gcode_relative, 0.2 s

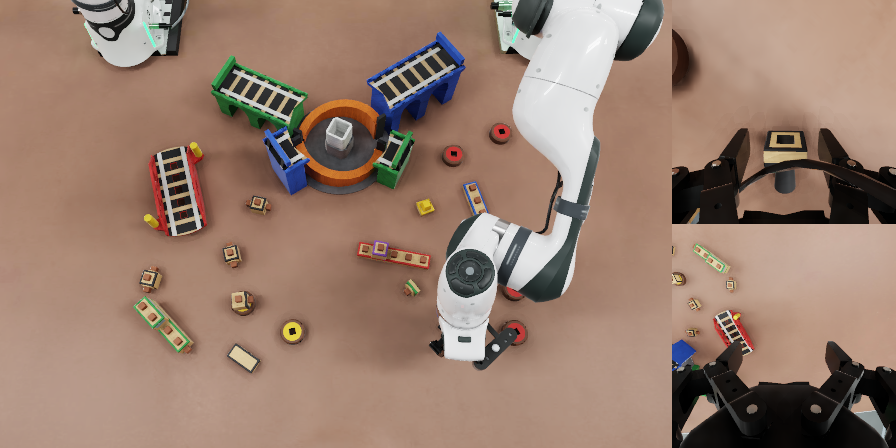R 546 -591 517, 1 -2 -100, -14 -99 2, 88. L 749 256 26, 17 14 -98, 64 -77 0, 56. Camera 859 22 1059, -33 -1 -94, 0 100 -1

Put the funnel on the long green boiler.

T2 G91 G1 X0.4 Y0.2 Z0.1 A0.0 B0.0 C0.0 S52.0
